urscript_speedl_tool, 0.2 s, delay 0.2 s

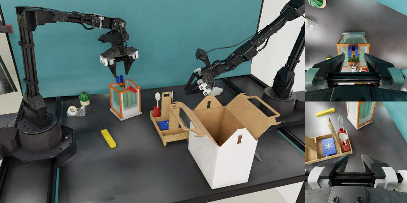R 143 505 984, -80 60 2, 1 -3 100, 32. L -134 454 1039, -1 100 4, 83 -2 56, 48. Camera 627, 0 49 87, 100 0 0

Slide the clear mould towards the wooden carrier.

speedl(in_tool([0.091, 0.071, -0.042, -0.13, -0.61, 0.17]), a=5) # right
rq_move(117) # right
speedl(in_tool([0.001, -0.002, 0.004, 0.00, 0.00, 0.00]), a=5) # left
rq_move(53) # left
